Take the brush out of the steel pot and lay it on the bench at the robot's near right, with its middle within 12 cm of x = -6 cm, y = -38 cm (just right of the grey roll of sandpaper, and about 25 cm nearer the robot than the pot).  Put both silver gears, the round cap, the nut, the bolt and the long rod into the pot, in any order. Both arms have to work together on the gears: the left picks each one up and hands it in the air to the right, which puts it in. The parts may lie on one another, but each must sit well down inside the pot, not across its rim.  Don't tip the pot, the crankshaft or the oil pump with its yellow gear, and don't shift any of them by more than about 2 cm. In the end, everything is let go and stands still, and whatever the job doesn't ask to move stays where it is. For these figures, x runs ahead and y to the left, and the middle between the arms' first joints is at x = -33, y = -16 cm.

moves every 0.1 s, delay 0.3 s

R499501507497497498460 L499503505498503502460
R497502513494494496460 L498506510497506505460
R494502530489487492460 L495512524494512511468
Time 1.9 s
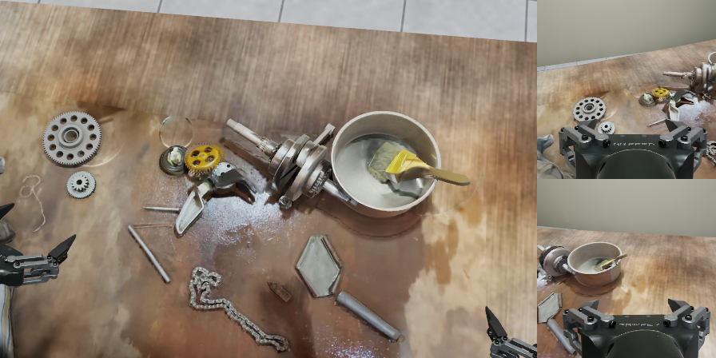C569 R586714289489559580599504512102e561670148 L422713318536560572590499456102e393662175

R491504541484482489469e675413555 L493519532490517515487e423485580
R488509545478477486481e685374607 L491521540490520517500e420468601
R486515547474475484491e649362655 L489526540488520519500
R487515554472472481500e601359690 L488526541487520519500
R488513560471471480500e548361708 L487526541488521520500
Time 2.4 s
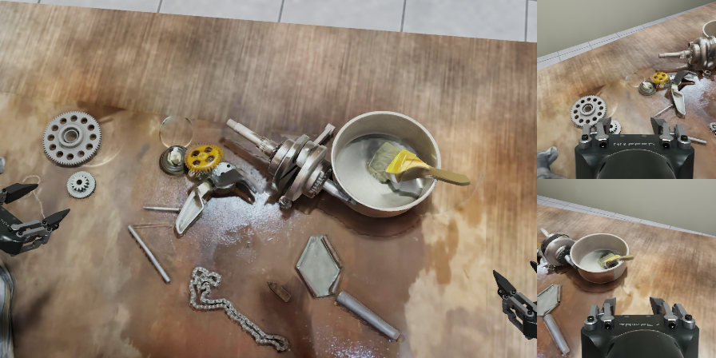C569 R584714301483571568596498527048e597656163 L421719328538573556578507438061e371657199

R492511564472471479500e497375707 L485526541488520520500e503393635
R493508569473471479500e453396694 L482525542488520520500e541378641
R494506563477475481500e432427660 L480527544488521522500e570409629
R495504556482480484500e424456622 L480527545489521522500e582453606
R499502536490488490500 L486521539491517517500
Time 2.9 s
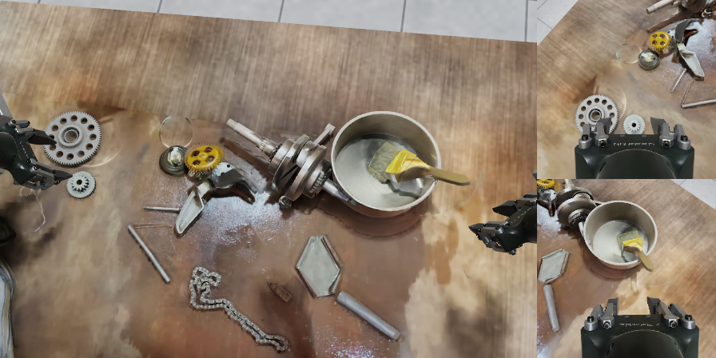C569 R578720321482594528578496563043e629607228 L419731347528593524545510411060e355622260

R505504518494495494500 L487516533493513514500
R503503507497498498500 L491510524496508509500
R501501503e480486512 L495506517498505505500
Re483486508 L495503508499502503500
R505499501 L498501504
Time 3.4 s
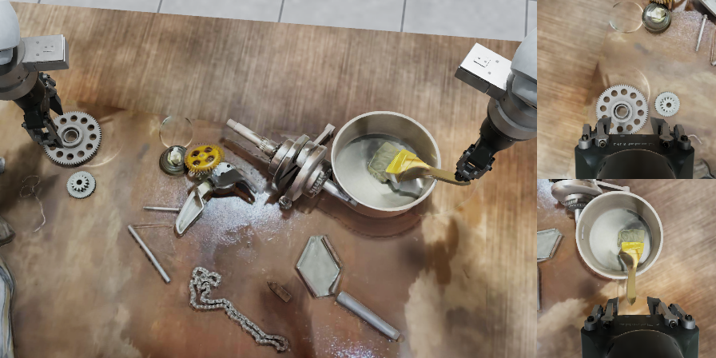C569 R575721339496600503559500581043e604588274 L413741364502600501512501401060e385600304

R502500501
hold
hold
hold
hold
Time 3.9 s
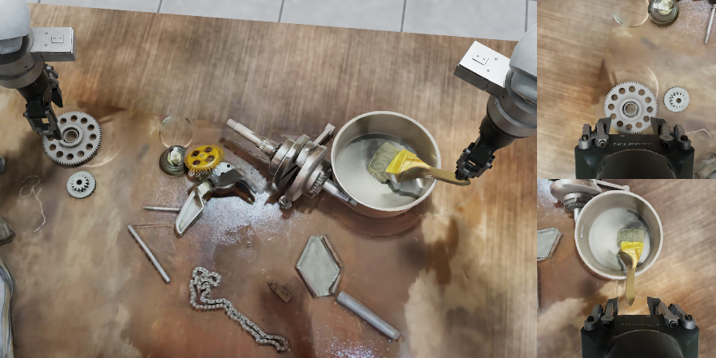C569 R575722339497600502558500581043e599585277 L411742367499600500509500400060e390602309

R499507500 L501506500
R498513499500501500500 L501512500
R496524497e488506515 L501522499
R496531498500501500500e483508520 L501528501
R501527497 L500523500
R502520497 L500515501
R500513500e487502511 L501509502
R499510500e483498512 L501508501
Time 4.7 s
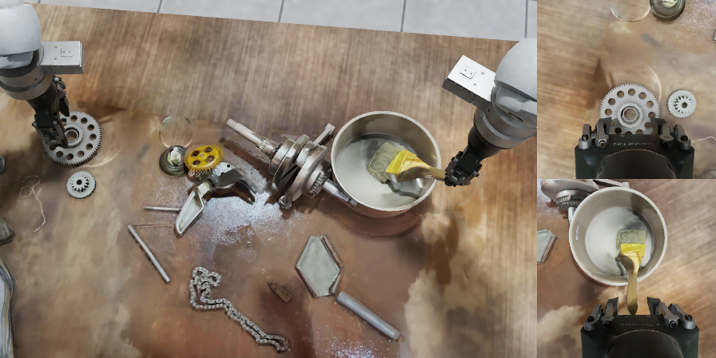C569 R574731339496600503559500580043e595588282 L412752367499600499509499400060e393607311

R502504500500500499460 L500504501500500499460
R503501500500500499460 L501501501500500499460
R501500499500500500470 L501500501500500500460
R500500499500500500486 L500500501500500500460
R500500499500500500486 L500500501500500500460
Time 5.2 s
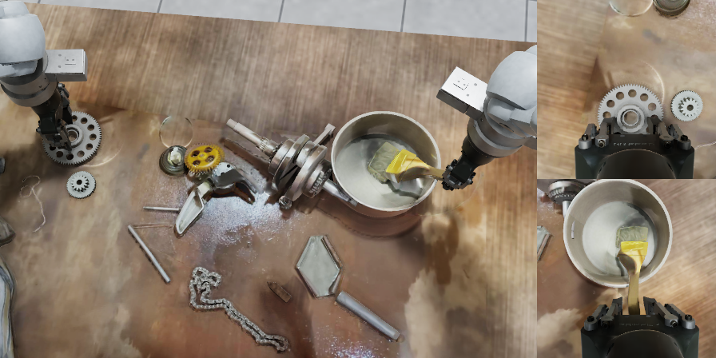C569 R574736339497600503560500580023e591589286 L412756367499600499509499400046e394610312

R501500499500500500486 L500500500500500500460
R500494499 L500496500
R500489499 L501491500
R500472499 L502479501
R501458499e489466487 L503470502
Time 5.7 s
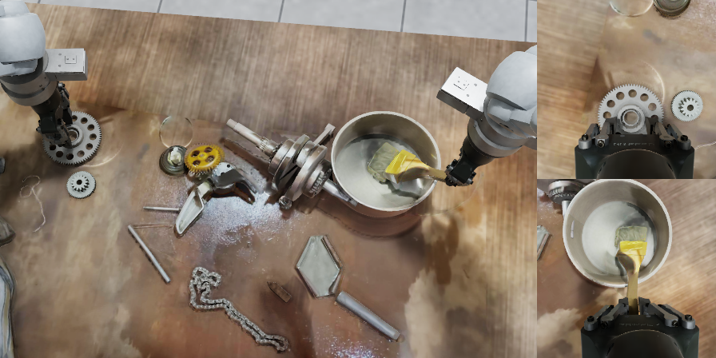C569 R574736339497600503560500580016e590588285 L412756367499600499509499400043e394610312

R501452501e486462485 L509468502
R501454500 L514469499
R500468499 L513478498e495488494
R500479500 L510486499
R500491498e492492499 L505494499
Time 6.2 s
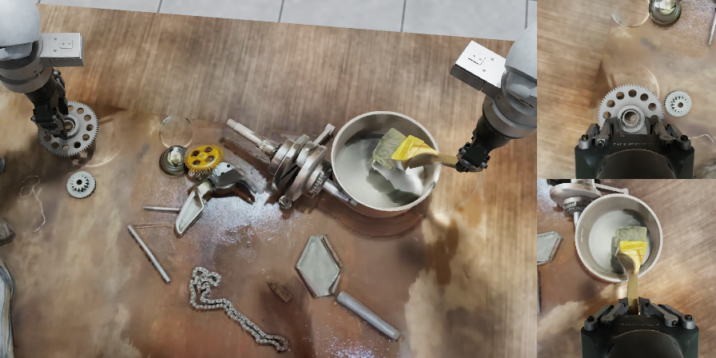C569 R574719339497600503560500580016e587577280 L414745367498600499509499400043e392603310

R500497499e492495501 L503496501
R501500498 L501497502
R500500498 L501497502
L501497502
L501498502
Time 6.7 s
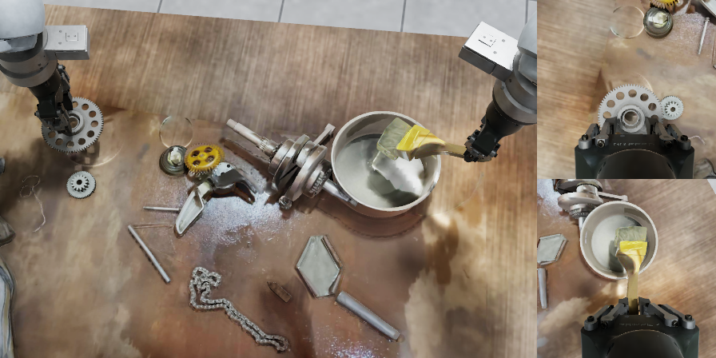C569 R574712339497600503560499580016e585571277 L417740366498600499509499400043e391600309

L501498502
L500498501
L500498501
L501499501
L501499501
hold
R501502492501499502490 L507494499500500496490
R502504485502498505490 L514488497499500493490
R505512467506497510490 L530475493498500486490
R506518455509495515490 L544465490497500480490
R505527442508494519490 L551461489496500477490
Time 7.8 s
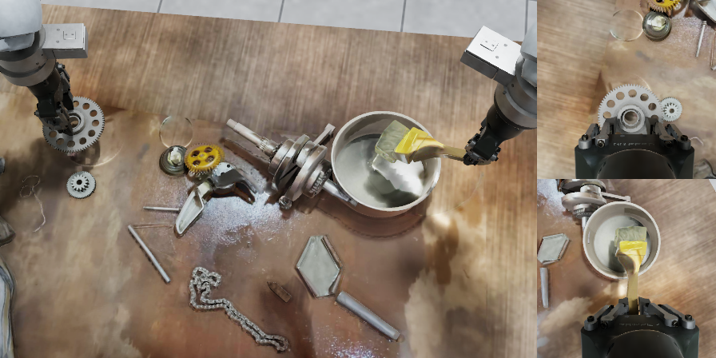C569 R574712337494600504559500581016e588571275 L418739366501600498509498400043e389600307

R505532444509494519490 L553462487496501476490
R505538447510495519490 L555464486496501476490
R505542450510495520490e550552456 L556466485496500476490
R506546453509495519490e544562461 L558470484496500476490
R508548457509496518490 L558474482495500475490
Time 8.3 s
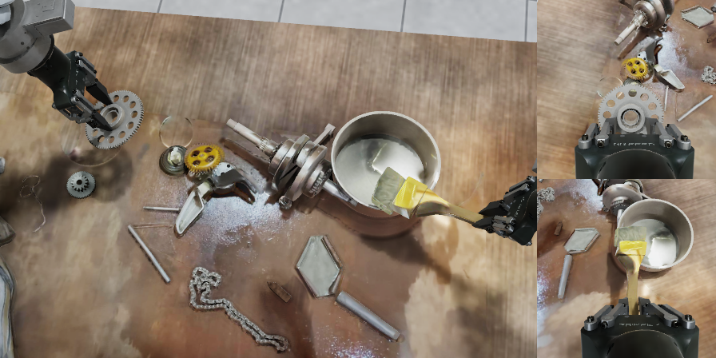C569 R577724316465592518547501588016e610579256 L441722360538592492507488401043e381600300

R508548467507497514490 L560478481495501475490e495523501
R509548475505498510490 L561481482496501476490
R506539489503499505490e508544495 L562483481495500476490
R506532495e505533494 L563485481495500476490
R503519502 L562486480496501477490
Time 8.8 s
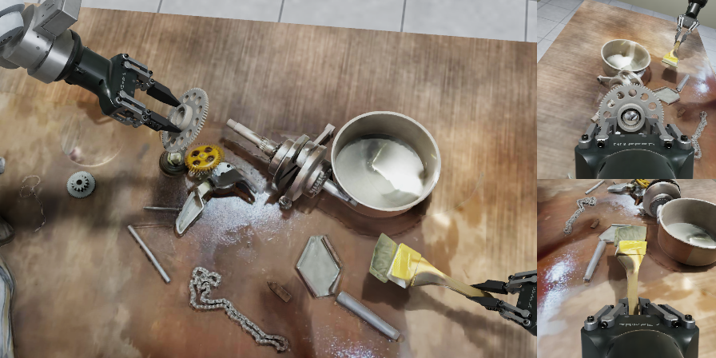C569 R578746295436572526537500593016e628606243 L471709352573567486500480402043e377608299

R501512502 L561486480496501477490
R501506501500500499522 L553487484496500480490
R501503501500500499522e503506490 L544491488497500483490
R501502501500501500518e504506487 L529492494498500488490
R500500501500501501505 L518494496499500493490e517501511
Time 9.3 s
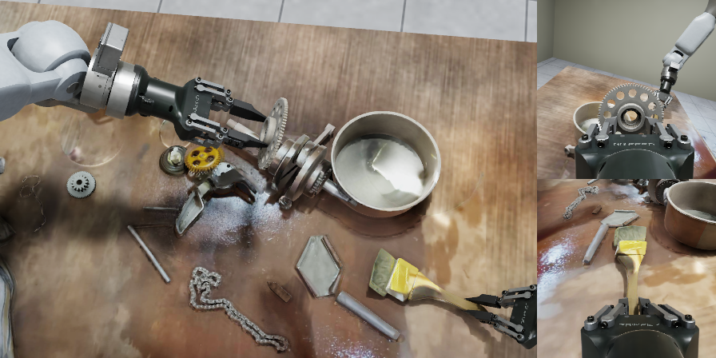C569 R579757293434570526537500593017e629619243 L503702343594530482490474404043e383620306

L508495501500499496490e511494508
L503497501
L500497502
L501495501
L501495501
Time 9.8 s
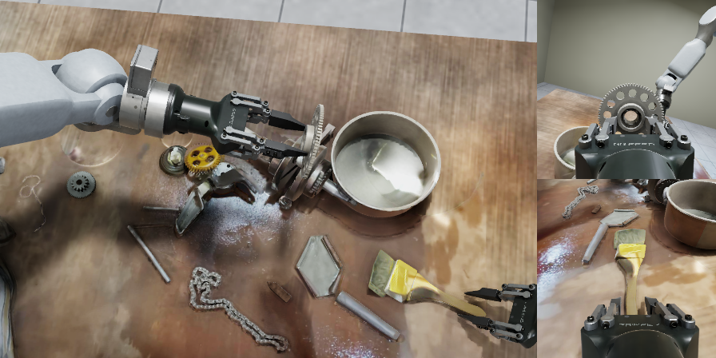C569 R579757293434570526537500593036e630620241 L514700340597515481486473405043e390625311

L501497501
L501497501
L501497501
L501498501
L501498501
L501498500
L501498500
L501498500
L501498500
L501498500
L501498500
R502492499500500502500 L501498500
R503483498500500505500
R504464502500500511521
R503450505499499516521e505499471
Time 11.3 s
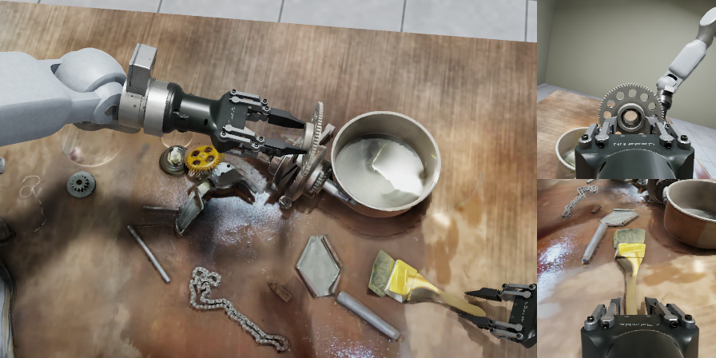C569 R579757293433570526537500593036e630620240 L514699341597515482486474405043e390625311

R489452521500499517514e502506488
R474459535501500518500
R462465537500498518500
R461470537500498517500
R460471537500498518500e491520530
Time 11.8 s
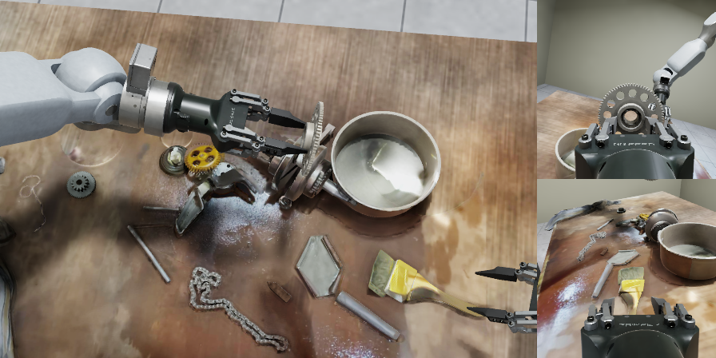C569 R573735300415548524534513593056e631622237 L514699341597515482486474404043e390625311

R459471537499498518500e489523529
R460472537499498517500
R459471537499498517500
R459471537499498517500
R460471537500498517500
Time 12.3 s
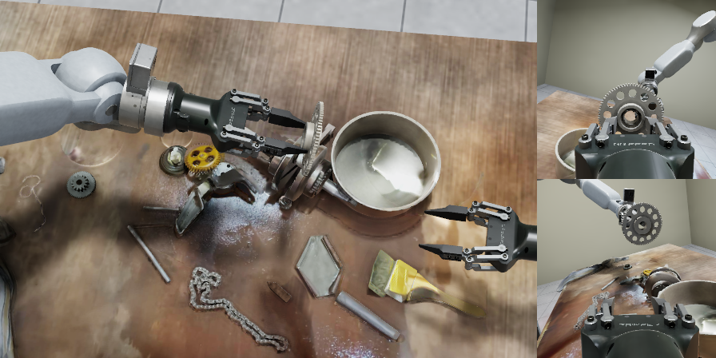C569 R554720317404521521526524594056e626629251 L514699341597515482486474404043e390625311

R466476532500499515500
R471481526500499512500
R481490515500498507500
R488495509500499504500
R496499504
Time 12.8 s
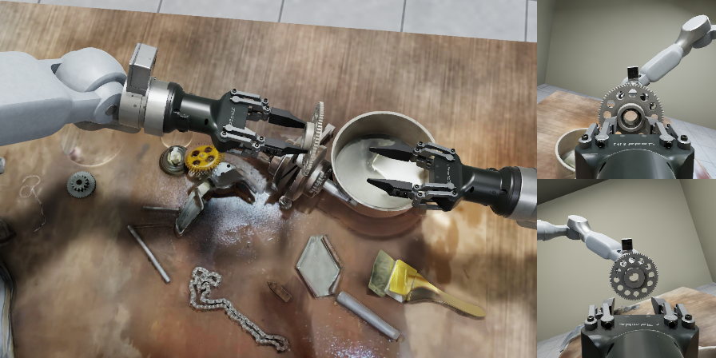C569 R534704335402491519515532594056e617639266 L514699341597515482486474404043e390625311

hold
hold
hold
hold
hold
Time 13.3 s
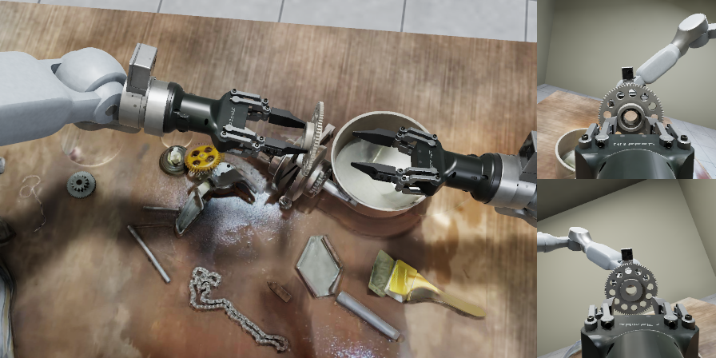C569 R530702338403486518512533594056e612640272 L514699341597515482486474404043e390625311

hold
R494500501
R487500502
R476498503
R469497504
R474496503
R482497502
R489499502
R490499502
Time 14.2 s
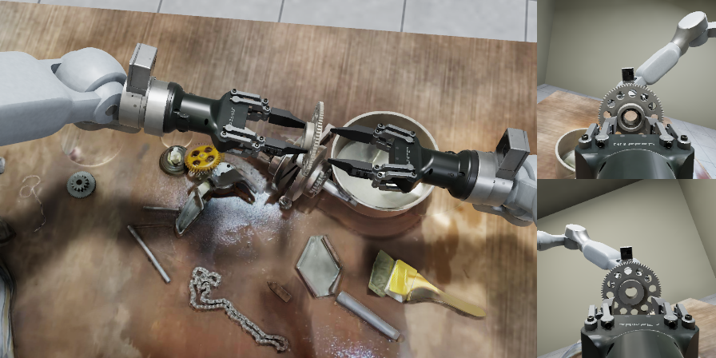C569 R521701340403486518513533594056e610640275 L514699341597515482486474404043e390625311

R495499501500499500460
R498499500500499500460
R497499501500500500460
R497499500500500500460
R497499500500500500460
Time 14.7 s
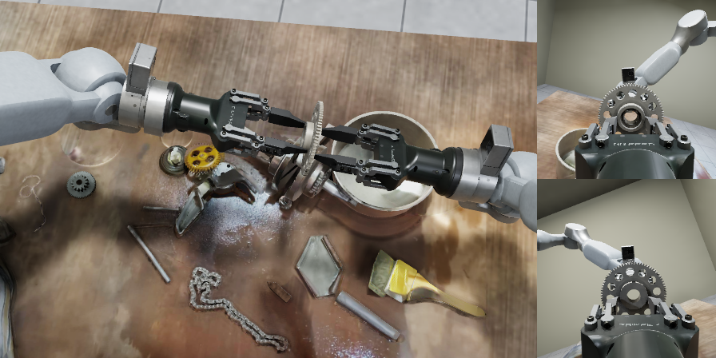C569 R517701340403486517512533594044e609639276 L514699341597515482486474404043e390625311

R497499500500500501460
R497499500
R497499500
R497499500
R497499500
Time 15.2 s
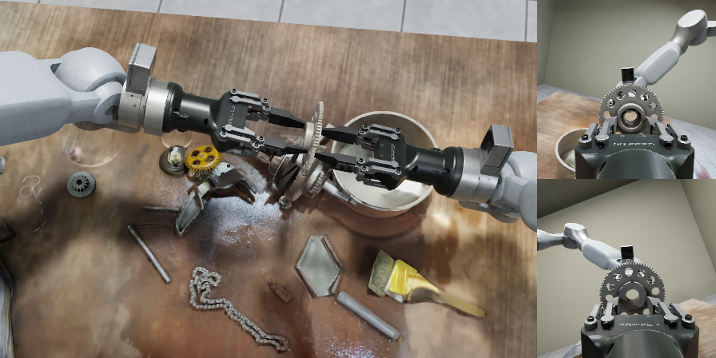C569 R517701340403486518512533594042e609639276 L514699341597515482486474404043e390625311

R497499500
R497499500
R497499500
R497499500
R497499500
R497499500
R497499500
R497499500
R497499500
R497499500 L500500500500500500518
R497499500 L500500500500500500518
R497499500 L500500500500500500515
R498498500 L499503499500500501505
R499498500 L499503499
R499498500 L499503498
R499498500 L499503498
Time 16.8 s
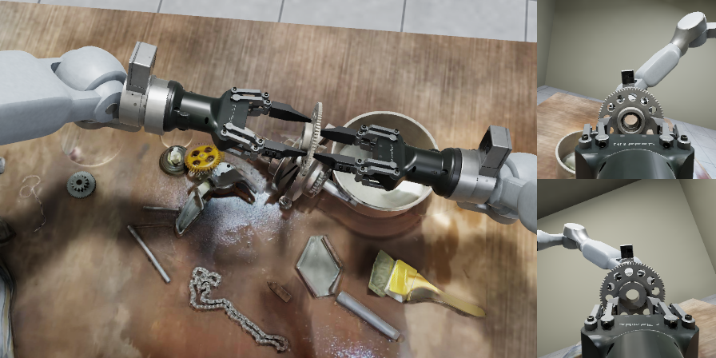C569 R516701340403486518512533593042e609640276 L514698341597514482486474404059e390625311

R502501501499499495490 L490502500500500503500
R505503502499499491490 L481501502501500505500
R514508506499499482490 L460506506503500509484
R522515507497499473490 L443513507504500513484e476475482
R527514509498499469490 L437523507505499515489e476478481
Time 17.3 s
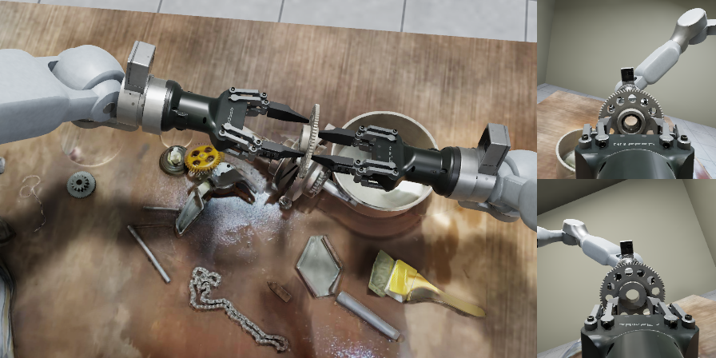C569 R516702340402490516512533593042e609636277 L512698341597516482486475404059e389623310

R527513508498499469490 L438530503505500515500
R526515507498498468490e492447500 L438534502504499515500
R525515507498498468490e487451502 L437533504504499515500
R525513509498499469490 L437532505505499515500
R525513508497498468490 L437533505505499515500
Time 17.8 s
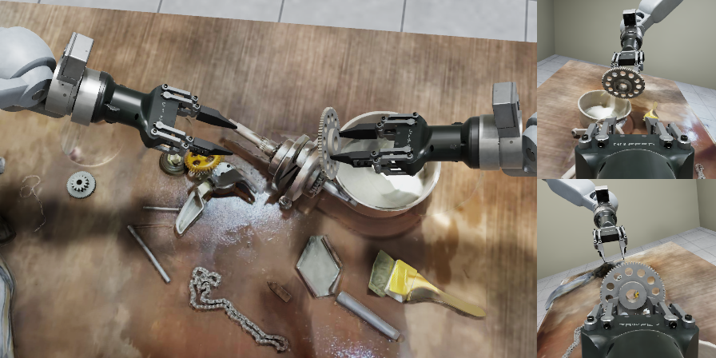C569 R526711343409540512525528593042e607612279 L485707343590540484491480402044e378614301

R525514508497497468490 L437533504505498515500
R525514509498497468490 L436533504505498515500e482502480
R527519508498498468490e463480516 L436533504505498515500e484504481
R527522508498498468490e464492518 L437532505505498515500
R522535508498498472490 L437532504504499515500
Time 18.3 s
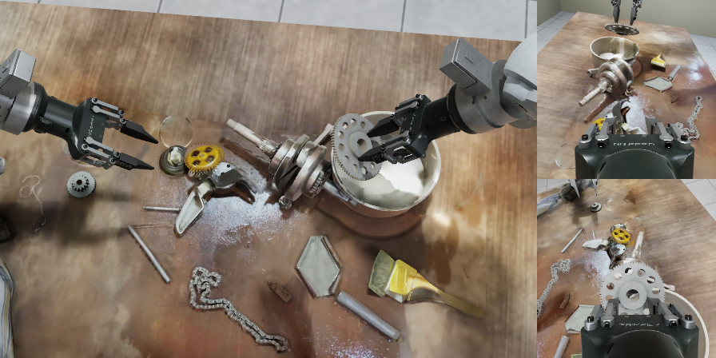C569 R538720346446584506533515593042e593591284 L454723344577563489496488401044e371611293

R518547509499498475490 L436532503504499515500
R514552505499499486490e490541521 L443528503504498513500
R508550503500500496490e512547511 L451524502504498511500
R506537504 L466517501502499508500
R505526503 L477511500501499505500
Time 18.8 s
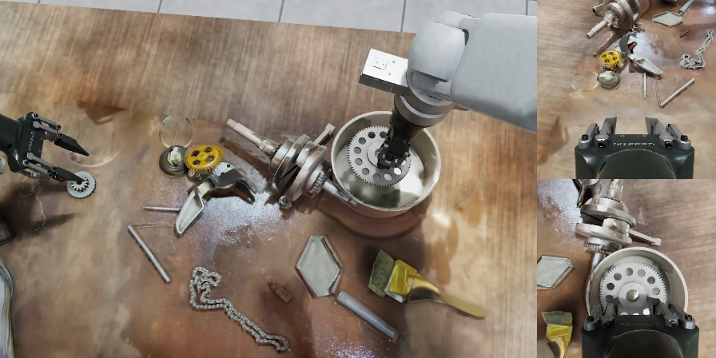C569 R547737349493600501533501594042e574591295 L424738345558581496498496400044e365612286

R505515506 L487507500500499503500e497504496
R506511505e509515499 L492505498
R506505505e510510498 L494503498
R506501504 L494503497
R506499504 L494503497
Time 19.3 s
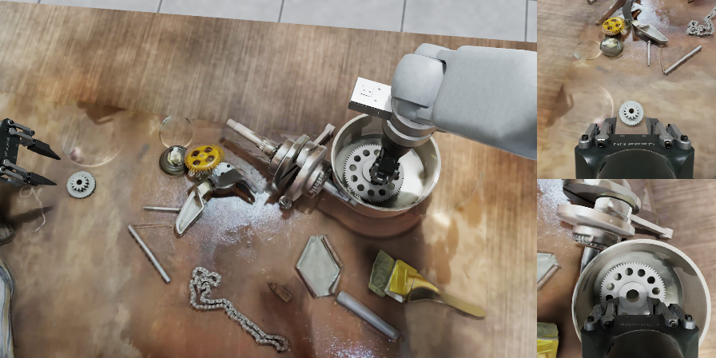C569 R548752349494600501533501594042e576606299 L413744346550587499499500400044e364613284

R507499504 L495503498
R507499504 L495503498
R507500504 L495503498
R507500504 L495503498
R507499504 L495503498
R507499504 L496502498
R507499504 L497502498
R507499504 L498501499
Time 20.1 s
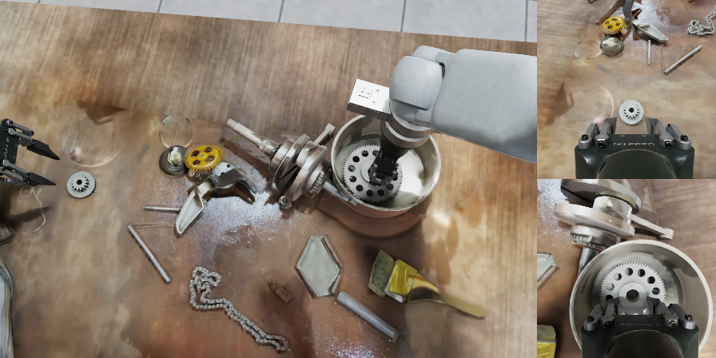C569 R547753349494600501533501594042e577608299 L412744346550587499500499400044e364613284

R507499504 L498501499
R506499502 L498501499
R504500501
R503500501
hold
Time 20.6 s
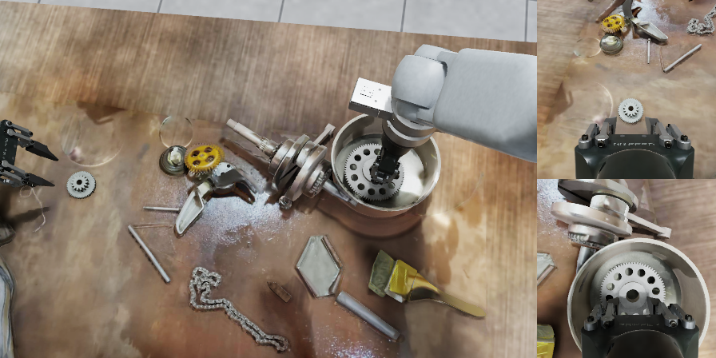C569 R548753349494600502534500594042e578608298 L411744346549587499500499400044e364613284

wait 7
R500500500500500500517 L504505500
R500500500500500500517 L508511500
R500500500500500500515 L515518500
R499501499500500500505 L518523501
R499493499500499502500 L514520500
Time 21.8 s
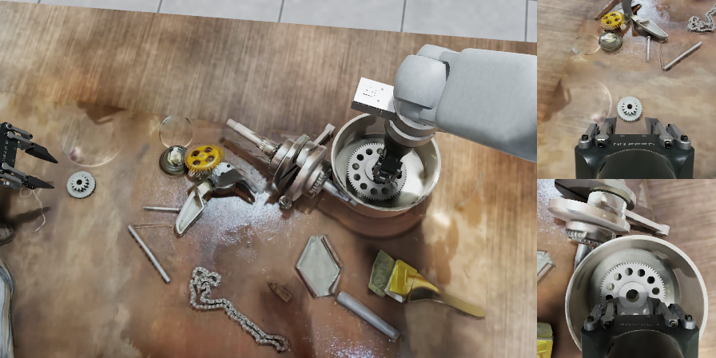C569 R549753350495600502534500594048e578608298 L411746345549587499500499400044e364614285

R499485498500499504500e516493491 L510514501
R499465499502498508500e528481481 L507508502
R497451498503497512500 L507506501
R489443497504496514509 L504503502501501500460
R480443493504495515509 L503500502501501500460
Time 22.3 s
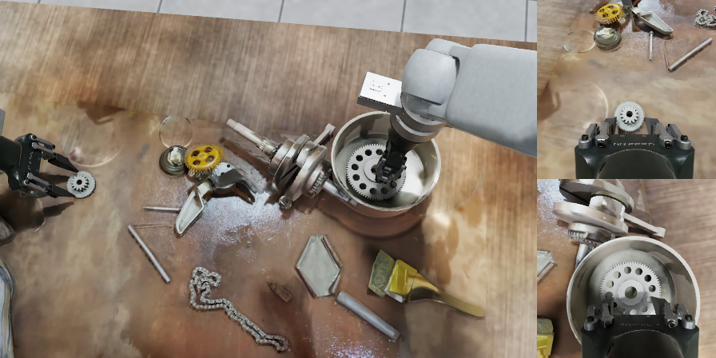C569 R549746350489599503532501595058e584603294 L417756345549587499500498400044e369617292

R464452486504494516506 L502500500500500500467
R454461484504495515500e524492477 L502500500500500499473
R447468480503495515500e520499481 L502500500500500499473
R447468481504495515500 L502500500500500500473
R455474483503496512500
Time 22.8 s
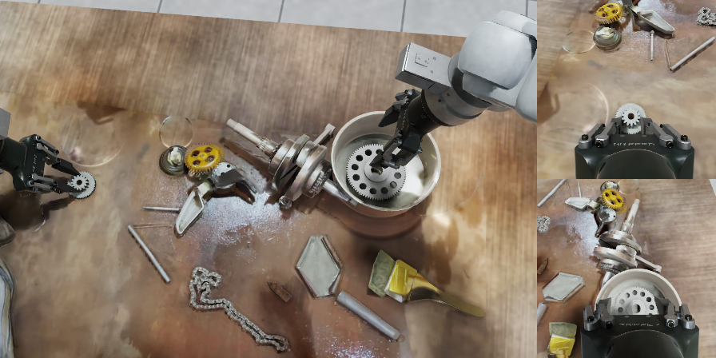C569 R539722348465593508525501597066e596592283 L418757345549587499500499400028e370617293

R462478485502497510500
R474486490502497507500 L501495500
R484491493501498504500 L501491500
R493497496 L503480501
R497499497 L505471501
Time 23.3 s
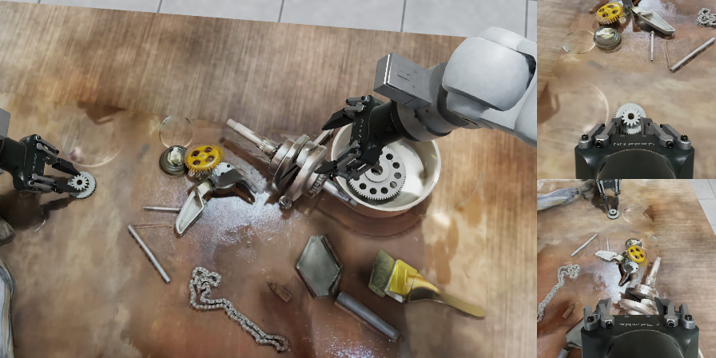C569 R518709340445583510518500598066e603591277 L418757345549587499500499400028e369617292

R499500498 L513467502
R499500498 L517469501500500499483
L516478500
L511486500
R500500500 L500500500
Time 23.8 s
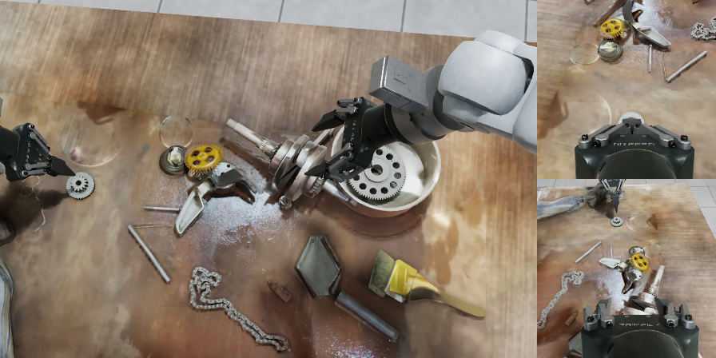C569 R515707339443582510517500599066e603591276 L420745346548587499500499400000e366613287

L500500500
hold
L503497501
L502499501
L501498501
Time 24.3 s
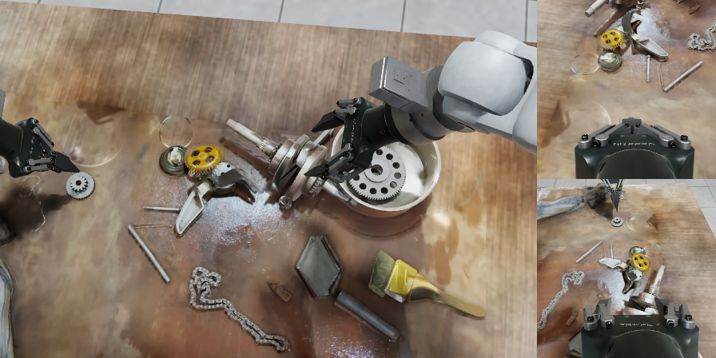C569 R515707339443582510517500599066e603591276 L422742345549587499500499400000e365611285

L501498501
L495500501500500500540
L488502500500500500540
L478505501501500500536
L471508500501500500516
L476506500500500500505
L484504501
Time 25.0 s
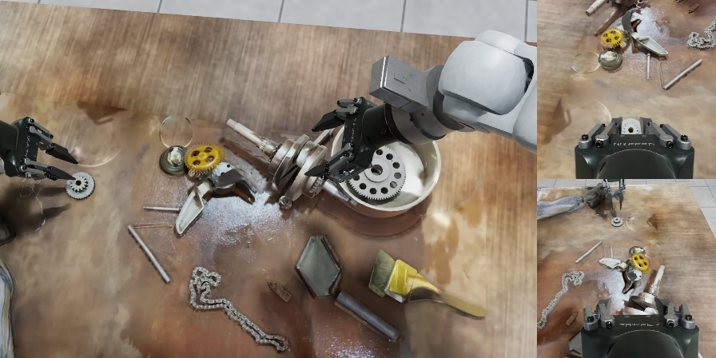C569 R515707339443582510517500599066e603591276 L420742345549587499500499400033e364611284

L494501502
hold
hold
hold
hold
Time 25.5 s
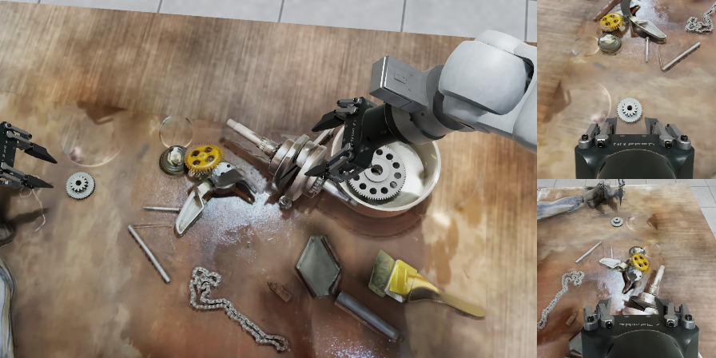C569 R515707339443582510517500599066e603591276 L411745345549587499500499400043e363613283

hold
L504505501
L508511501
L512520500
L515526500
L512522499
L508515500
L505509501
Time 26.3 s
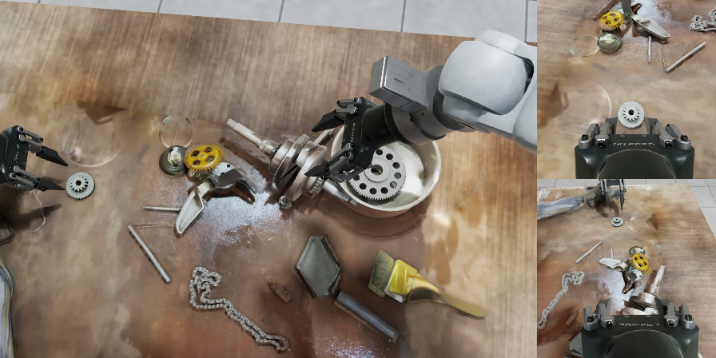C569 R515707339443582510517500599066e603591276 L415750345549587499500499400043e366614287

L504507501
L502503501500500500460
L501501501500500500460
L501500501501500500469
L501500501501500500474
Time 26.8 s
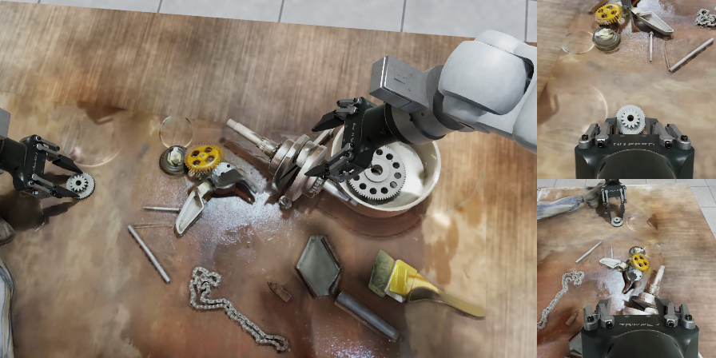C569 R515707339443582510517500599066e603591276 L418757345549587499500499400037e370617293

L501500501500500500474
L500500500500500500474
L500496500
L500491500
L502480501
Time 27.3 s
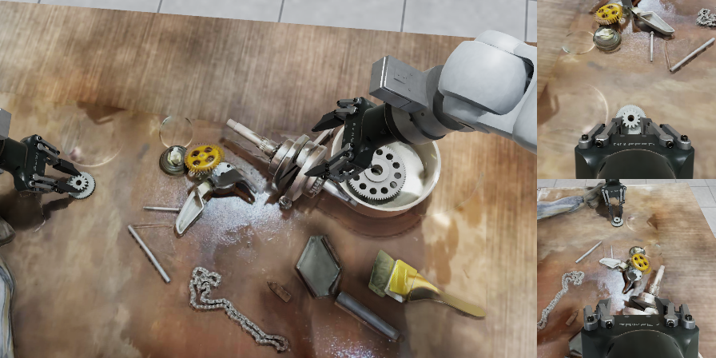C569 R515707339443582510517500599066e603591276 L419757345549587499500499400027e370617292

L504472501
L511469501
L516470500
L515478499
L511486499
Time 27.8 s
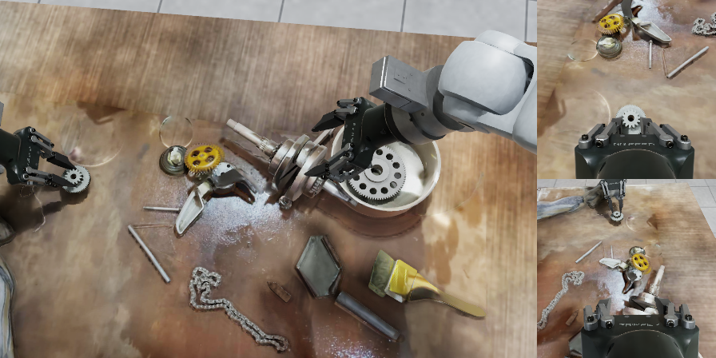C569 R515707339443582510517500599066e603591276 L419748346549587499500499400027e367614288

L505494498
L502498499
L500499500
hold
hold
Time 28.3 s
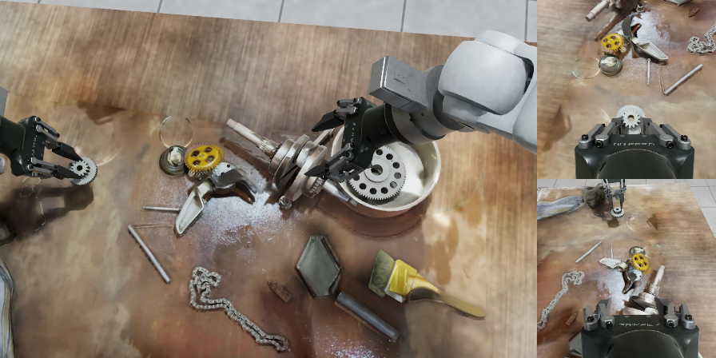C569 R515707339443582510517500599066e603591276 L424741345549587499500499400027e365611285

hold
L507496500
L515493499
L533484497500502498490
L546476496500504498490
L556472496500504498490
L559472495500504497490
L559474493500505497490
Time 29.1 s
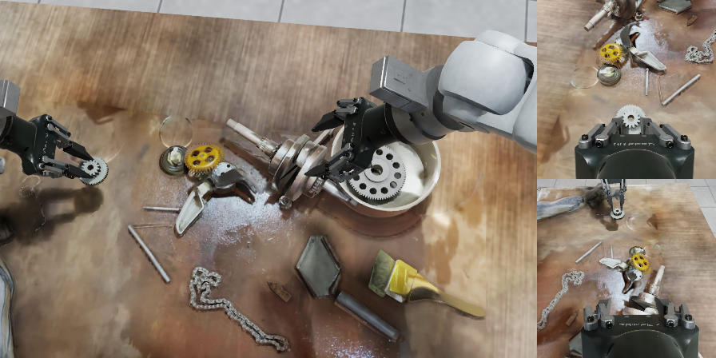C569 R515707339443582510517500599066e603591276 L431737345549587498499499400027e366609286

L559477493501505498490
L561480493501504498490
L561483492500504498490
L560487492499505498490e526500525
L561490493499504498490e528503526
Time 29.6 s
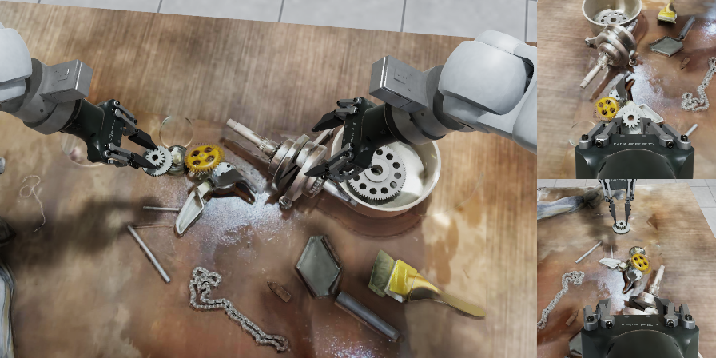C569 R515707339443582510517500599066e603591276 L460724344552585496493499400027e373604294

L561493494500503498490
L559495494500504498490
L550497495500504499490
L541499498
L527500500500501499490
